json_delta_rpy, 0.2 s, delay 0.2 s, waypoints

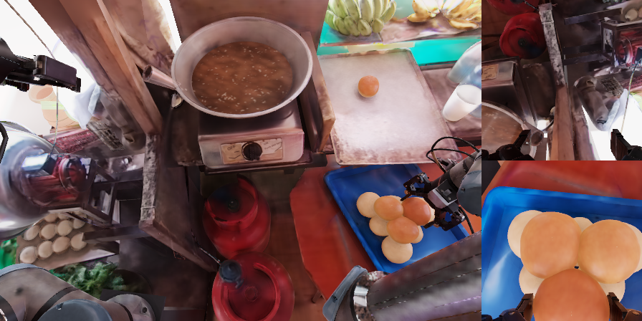R 361 -416 69, -13 19 -97, 82 57 0, 81. L 377 372 498, 46 1 -89, -3 100 0, 88. Camera 80 -1 842, 46 10 -88, 11 -99 -5

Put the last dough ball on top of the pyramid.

{"right": {"position": {"x": 43.4, "y": 1.3, "z": 74.0}, "rotation": {"roll": 0.1, "pitch": 0.0, "yaw": 0.0}}}
